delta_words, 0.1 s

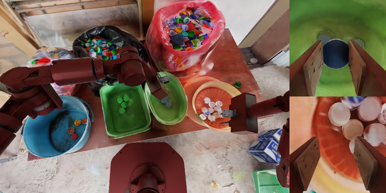R 347 612 128, -14 99 4, 22 0 97, 35. L 79 587 256, 46 89 -1, 33 -18 -93, 23. Base. Head 0 68. Camera 669, -1 93 36, 100 1 0

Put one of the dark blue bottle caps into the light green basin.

R right 0 close 1 L right 31 down 25 near 7 tipaway 1 cw 2 tipright 2 close 15 B500500500 E500500
